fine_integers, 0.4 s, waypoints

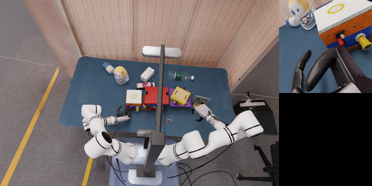R 289 -350 156, -12 37 -92, 91 42 5, 37, tips -18 90 125, -33 121 148, -32 73 91, -46 74 76, -62 80 65. L 365 161 74, 89 -1 -45, -20 -91 -38, 65, tips 21 81 130, 41 135 149, 35 74 84, 48 75 70, 64 78 60. Camera -183 38 1301, 49 1 -87, 4 -100 1
28880,-34961,15602,-15054,-23762,-3638,3741,-1804,8951,12531,-3268,12101,14810,-3222,7344,9086,-4593,7412,7628,-6206,7994,6549,36519,16096,7425,-24410,5522,-15060,6512,2145,8078,13036,4064,13490,14935,3537,7414,8424,4836,7539,6986,6436,7846,6007

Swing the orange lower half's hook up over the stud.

28875,-34957,15598,-15055,-23760,-3638,4317,-1794,8979,12497,-3268,12032,14795,-3217,7344,9077,-4593,7412,7628,-6206,7994,6549,33266,6896,6103,-23990,3420,-15292,7298,2123,8142,12974,4067,13465,14935,3537,7414,8424,4836,7539,6986,6431,7848,5999
